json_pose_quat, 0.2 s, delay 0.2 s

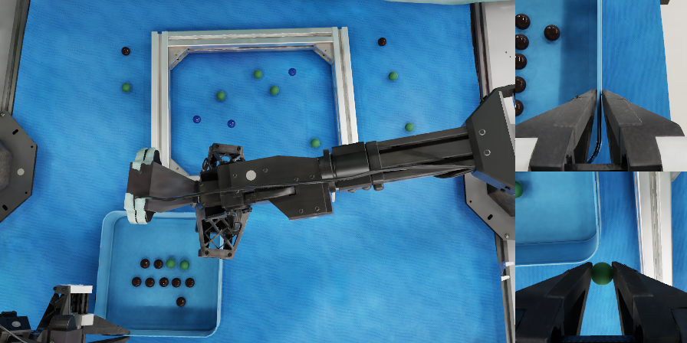R -68 56 108, 1 18 -98, 100 -6 0, 14. L -258 193 62, 0 -73 -68, -100 0 0, 3. Camera -159 11 791, 21 -3 -98, 2 -100 3
{"right": {"position": [-0.068, 0.056, 0.108], "rotation": [0.063, -0.724, -0.684, -0.064], "gripper": 0.014}, "left": {"position": [-0.258, 0.193, 0.062], "rotation": [0.281, 0.648, -0.649, 0.284], "gripper": 0.003}}

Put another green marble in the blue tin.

{"right": {"position": [-0.126, 0.080, 0.080], "rotation": [0.057, -0.705, -0.705, -0.055], "gripper": 0.000}, "left": {"rotation": [0.281, 0.647, -0.649, 0.284], "gripper": 0.000}}
